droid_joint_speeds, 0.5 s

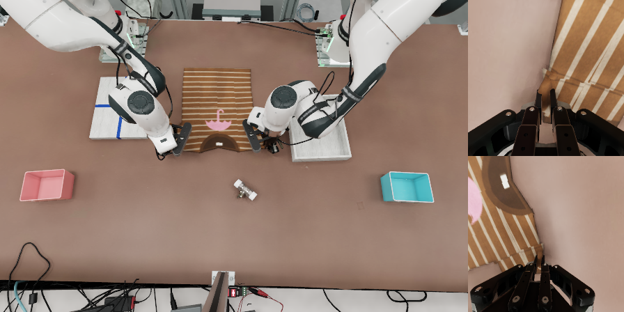R joints -3 36 34 -117 -33 143 -19, 502 -224 21, -1 0 -100, 95 -30 -1, 12. L joints 0 40 -37 -113 38 141 6, 486 160 22, 1 0 -100, -93 -37 -1, 12. Camera 837 30 933, -31 0 -95, -2 100 0

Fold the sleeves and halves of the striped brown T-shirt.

[0.00, 0.00, 0.00, 0.00, 0.00, 0.00, 0.00, 1.00, 0.00, 0.00, 0.00, 0.00, 0.00, 0.00, 0.00, 1.00]
